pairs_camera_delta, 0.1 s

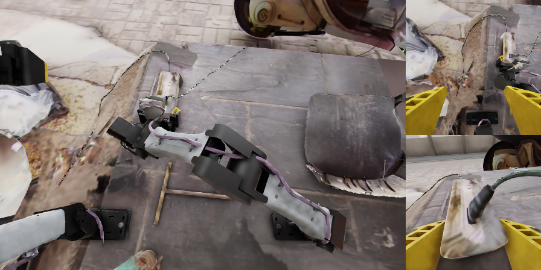R -140 -98 600, 22 -73 64, 97 22 -8, 80. L -357 -117 315, 2 -8 100, 100 3 -2, 94. Camera 548, 0 -39 -92

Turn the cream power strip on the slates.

R: position x=+7 y=+6 z=-6 rotation rx=+0.8 ry=+2.7 rz=+1.7 grip=-24 | L: grip=+1
